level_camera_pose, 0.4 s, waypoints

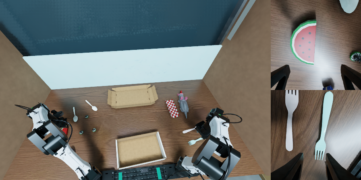R 419 774 259, 7 100 4, 41 1 -91, 31. L -548 787 310, 6 100 -4, 96 -5 28, 74. Camera 872, -2 76 65, 100 2 0
R605694315507600504541501409031 L363697328506600496596495528074

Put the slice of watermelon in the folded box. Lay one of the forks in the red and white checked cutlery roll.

R607701313505600500533498406032 L357701330504600497597497524074
